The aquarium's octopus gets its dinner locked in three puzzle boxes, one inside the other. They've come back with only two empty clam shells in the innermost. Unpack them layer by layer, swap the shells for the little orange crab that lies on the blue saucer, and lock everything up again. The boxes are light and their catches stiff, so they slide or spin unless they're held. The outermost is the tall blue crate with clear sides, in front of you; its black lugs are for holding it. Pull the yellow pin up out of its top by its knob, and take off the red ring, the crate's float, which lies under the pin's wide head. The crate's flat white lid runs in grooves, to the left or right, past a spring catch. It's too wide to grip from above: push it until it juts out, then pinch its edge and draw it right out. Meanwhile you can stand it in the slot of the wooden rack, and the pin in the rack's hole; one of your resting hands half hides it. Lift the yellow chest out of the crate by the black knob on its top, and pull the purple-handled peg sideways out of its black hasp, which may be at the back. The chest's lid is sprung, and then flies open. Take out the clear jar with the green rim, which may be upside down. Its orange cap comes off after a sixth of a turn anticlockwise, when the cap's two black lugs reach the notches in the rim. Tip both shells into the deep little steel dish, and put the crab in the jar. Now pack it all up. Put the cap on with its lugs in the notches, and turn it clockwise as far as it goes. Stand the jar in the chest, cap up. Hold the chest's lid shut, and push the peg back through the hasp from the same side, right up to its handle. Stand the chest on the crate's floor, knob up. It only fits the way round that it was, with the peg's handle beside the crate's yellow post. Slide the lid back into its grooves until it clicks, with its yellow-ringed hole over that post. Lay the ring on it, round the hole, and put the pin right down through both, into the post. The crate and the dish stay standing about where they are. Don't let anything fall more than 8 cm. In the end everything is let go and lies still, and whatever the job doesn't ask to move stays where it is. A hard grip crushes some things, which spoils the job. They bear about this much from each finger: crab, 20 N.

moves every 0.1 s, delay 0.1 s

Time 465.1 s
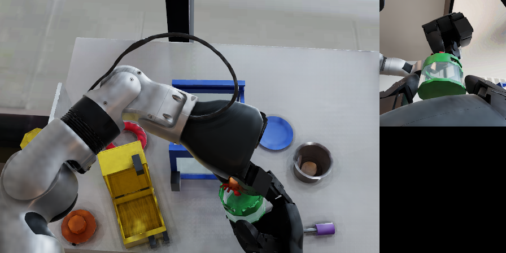C562 R518652300440422516516508598057e562652245 L515639302533595501575475439016e458615291

L503515499
L503514499
L502509499501500501514
L501504500501500500511
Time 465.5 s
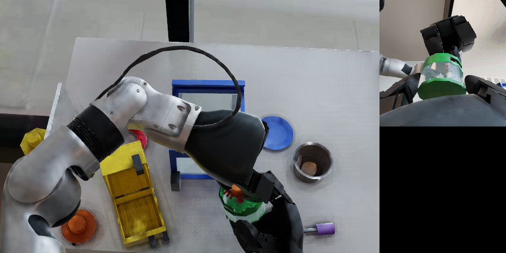C562 R518652300440422516516508598057e562652245 L515644302532595500576475440016e459618291

L501502500501500500506
hold
hold
hold
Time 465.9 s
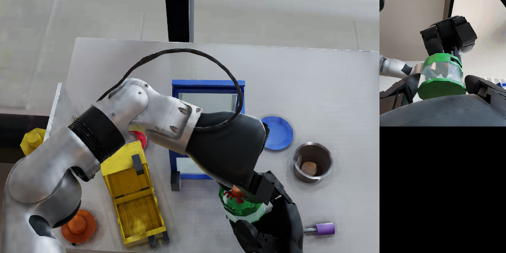C562 R518652300440422516516508598057e562652245 L516644302531595501576476440017e459618291

hold
hold
L497489501
L494477503
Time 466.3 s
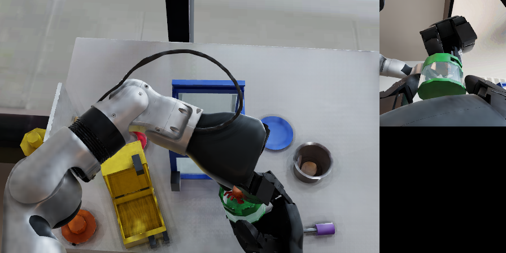C562 R518652300440422516516508598057e562652245 L516644302531595502576476439017e458618291

L488475501500497500506
L482483498500494501506
L473496494502488503512
L468504490503485503511
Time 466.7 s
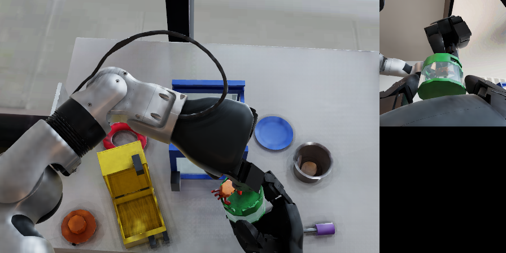C562 R518652300440422516516508598057e562652245 L510637303531595506580478444019e453614289

L477506490502488502510
L479507492503489502513
L474509496505486502511
L474509498505486503509
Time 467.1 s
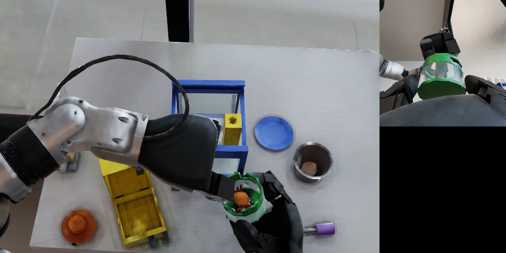C562 R518652300440422516516508598057e562652245 L498641300524596514590483460027e438615281

L475512499506487503510
L472515502505486503509
L473514503505486503508
L474514503506486503509e484504476
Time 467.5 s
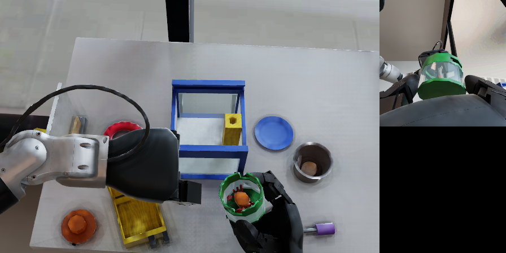C562 R518652300440422516516508598057e562652245 L488646300517596523596489476032e429615272

L471516504506485503508e484503473
L473513504506486502507
L473512505507486503509
L470516505506485503508
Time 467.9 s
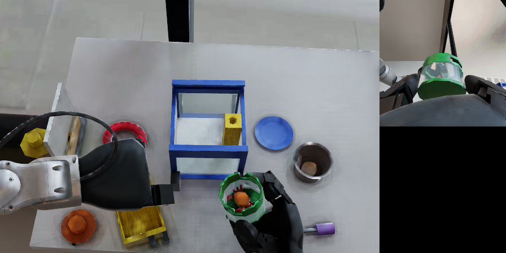C562 R518652300440422516516508598057e562652245 L479651300510595529599492491035e425616264

L472515504505486503507
L472515505506486503510
L469517505506485504509
L471517504505486504508
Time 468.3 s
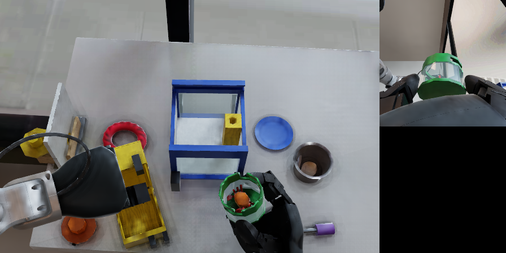C562 R518652300440422516516508598057e562652245 L469656302502593536599495509039e422614257

L471519505504486504507
L468522506504485504506
L468522506504485504506
L469521507504486504505
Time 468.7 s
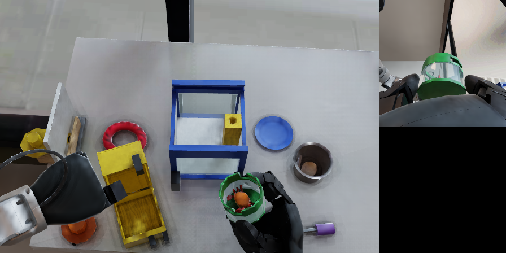C562 R518652300440422516516508598057e562652245 L460662303492591540596497526042e421613253

L472520507504488504505
L475519505503489504505
L479517503502491504505
L484513502501493503505
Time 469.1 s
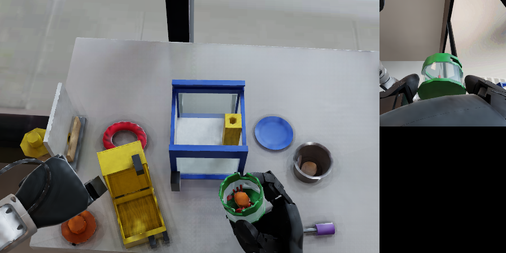C562 R518652300440422516516508598057e562652245 L451668306483589543592498540042e421615252

L486511501500495503505
L488510500500496503505
L489510499500496503500
L490510499500496502500
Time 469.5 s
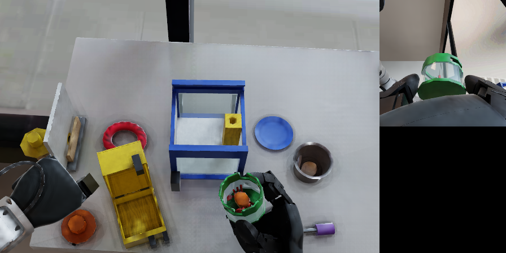C562 R518652300440422516516508598057e562652245 L448671307479588543589498546043e421617252

L490509499499497502500
L490509499499497502500
L490509498499497503500
L493507497
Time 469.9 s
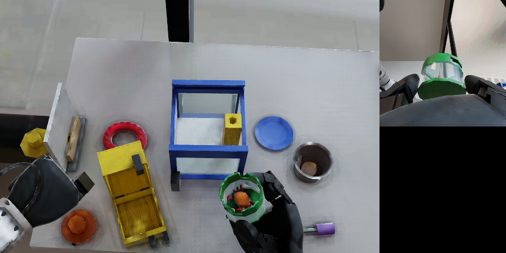C562 R518652300440422516516508598057e562652245 L446673308477587543587498549043e421618253

L495506496
L496505496
L496505496
L496505496
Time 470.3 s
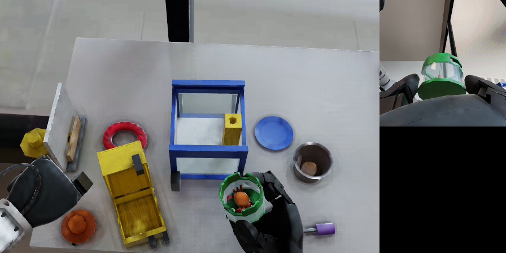C562 R518652300440422516516508598057e562652245 L445673309476587544586498550043e421619253

L497504496
L497503496
L498502497
L499501499
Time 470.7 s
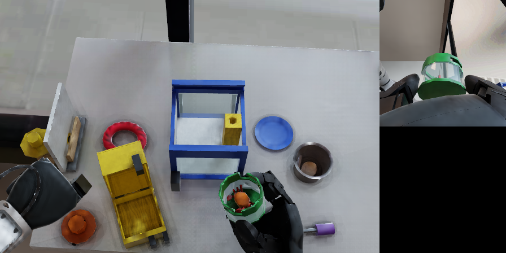C562 R518652300440422516516508598057e562652245 L444674308475587543586500550043e421619252

hold
hold
R501499501498498495490 L509505492
R501499503496496489490 L518510484
R500497504494493483490 L522513482
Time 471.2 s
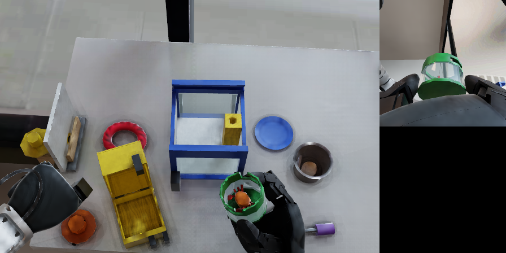C562 R518652300437424517515509598057e564651245 L446676306474587542586501551043e421620252

R500497504494492481490 L521512485
R500497504493492481490 L514513491
R500497504493493482490 L508515494
R500497503495494485490 L503517497
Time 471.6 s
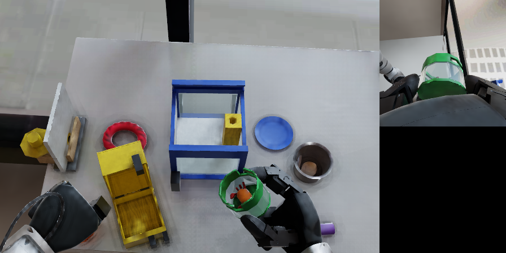C562 R519651302419443515508514599057e572643248 L452681301475587542586501550043e422624251

R500497503496495488490 L500517499
R500498503498498493490 L500511499
R501498503499500497490 L500505499
R502498504 L501502498500500499460
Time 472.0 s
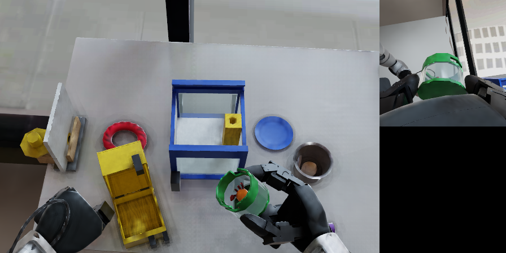C562 R518651302412455511504517598057e576637250 L452685301474587543586501550043e423628252

R503498504 L501502498500500499460
R503498504 L501502498499500499469
R503498504 L502502498499500499480
R503498503 L502502498499500499480
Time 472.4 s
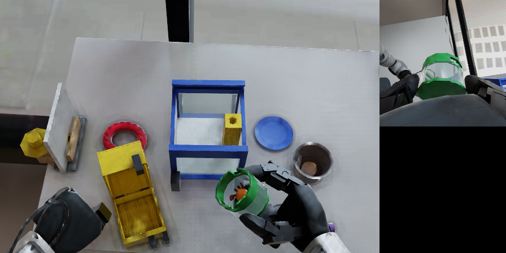C562 R518651302412455511504517598057e576637250 L452685301474586543586500551025e423628252

R502499502 L502502498499500499480
R502500501 L502492498
L502482498
L503474500
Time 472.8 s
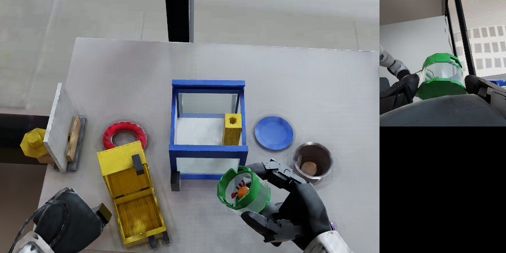C562 R518650302412455512505517598057e576637250 L452684300475587542586501550025e422627252

L504470504
L514468505500498495490
L523468505498497491490
L530468505497496489490
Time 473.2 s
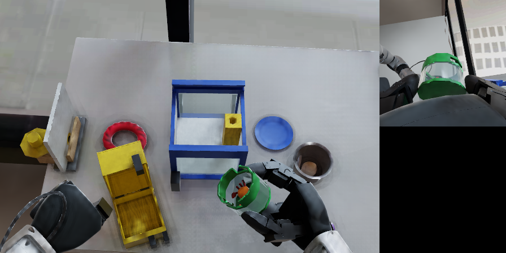C562 R519650302412455512505517598057e576637250 L456674300479589539586498552025e421621251

L531469505497496489490
L531469505497495489490
L520479504499496492490
L520478504499496492490
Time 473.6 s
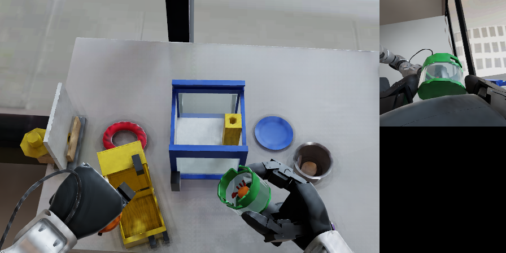C562 R519650302412455512505517598057e576637250 L466666301488593534583491555025e422621254

L524475505498496492490
L531469506497496489490
L519479504498496493490
L518479504498495493490e507515511
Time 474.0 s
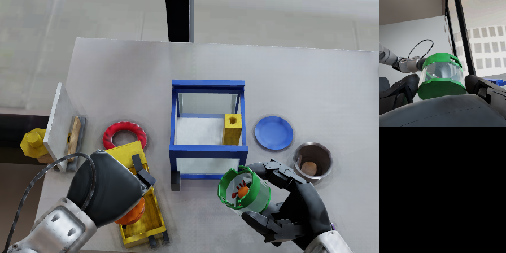C562 R519651302412455512505517598057e576637250 L475659302497596529580485559025e423625258

L522476505498495492490e511519516
L529468507499495489490
L516476506501496494490
L516478505500495493490
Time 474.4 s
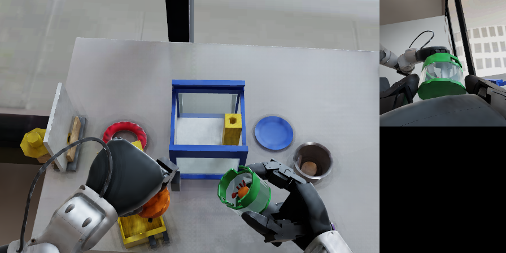C562 R519651302412455512505517598057e576637250 L485651302507597523575479563025e429631266

L521475505499494492490
L529469506499494489490
L516481504499495493490
L515482504498495493490e522505517
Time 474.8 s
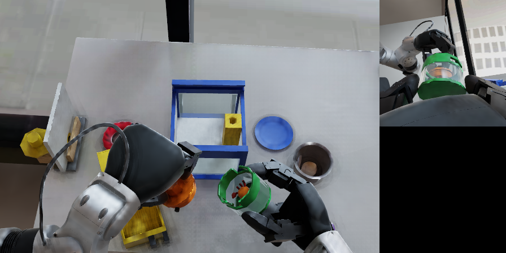C562 R519651302412455512505517598057e576637250 L493644303515597521571475566025e436634274

L518480505498495492490e526503520
L523474507499495491490
L511481507500494494490
L510488505500495495490
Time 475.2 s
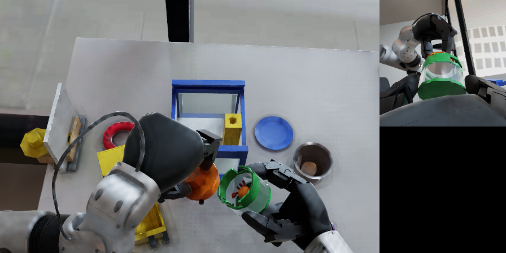C562 R519651302412455512505517598057e576637250 L501638304523596517566472570025e445634281

L510489504500496495490
L512487504501497495490
L509493503501497497490
L507498502501497498490
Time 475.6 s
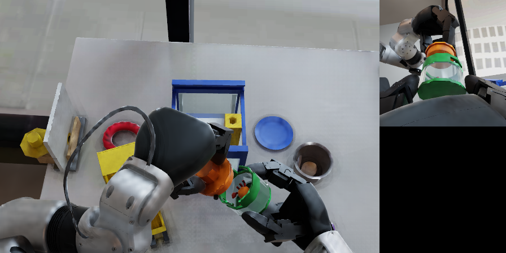C562 R519651302412455512505517598057e576637250 L505636304527595516562471572025e449634284

L506501502502498498490e509508500
L505500502502499498490e508509498
L505499502503499499490
L505497503504498498490
